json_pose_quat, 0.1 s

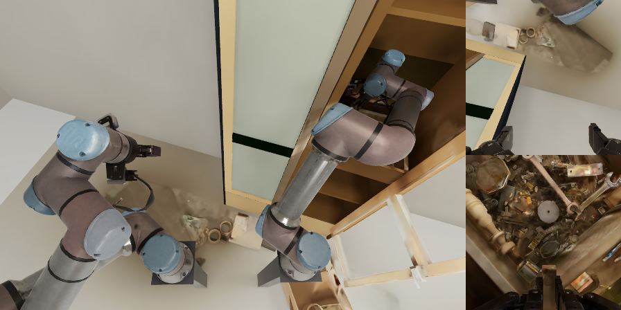R 659 -597 164, 4 3 -100, -49 87 0, 16. L 261 303 418, 45 0 -89, 1 100 0, 87. Camera -136 33 1062, 52 -2 -86, -2 -100 1
{"right": {"position": [0.659, -0.597, 0.164], "rotation": [0.025, -0.252, 0.967, 0.008], "gripper": 0.016}, "left": {"position": [0.261, 0.303, 0.418], "rotation": [0.234, 0.006, 0.972, 0.001], "gripper": 0.087}}

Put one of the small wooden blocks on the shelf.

{"right": {"position": [0.711, -0.537, 0.152], "rotation": [0.022, -0.482, 0.876, 0.014], "gripper": 0.000}}
